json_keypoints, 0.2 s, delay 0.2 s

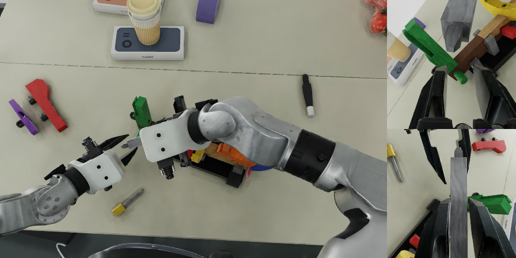R 270 82 166, 3 73 -68, 77 41 48, 15. L 267 132 118, 78 -52 -35, -62 -57 -54, 24. Camera 62 -18 683, 41 6 -91, 14 -99 0
{"right": {"points": [266.6, -6.4, 247.0, 257.0, 74.5, 157.2, 283.8, 88.8, 173.9]}, "left": {"points": [173.4, 194.0, 159.9, 253.8, 119.4, 106.6, 280.8, 144.4, 130.2]}}

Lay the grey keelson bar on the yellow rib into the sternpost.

{"right": {"points": [277.6, -9.8, 214.9, 284.3, 70.2, 125.1, 302.8, 73.6, 131.8]}, "left": {"points": [170.9, 193.1, 152.6, 252.7, 122.0, 96.7, 279.4, 150.0, 117.4]}}
